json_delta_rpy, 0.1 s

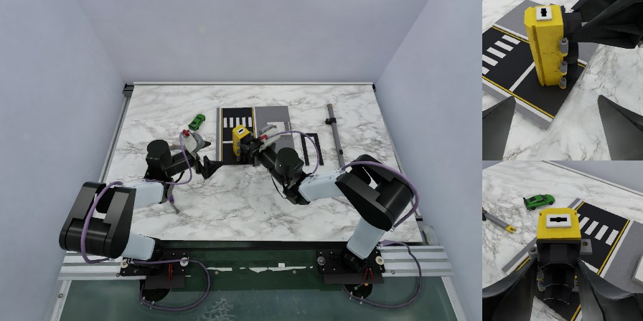R 362 7 131, 82 57 -3, 57 -82 3, 38. L 325 122 126, 53 -84 -12, -84 -54 1, 85. Camera -108 40 840, 49 -1 -87, -1 -100 0

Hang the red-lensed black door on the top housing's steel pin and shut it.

{"right": {"position": {"x": -0.2, "y": -0.3, "z": 0.0}, "grip": 0.00}, "left": {"grip": 1.00}}
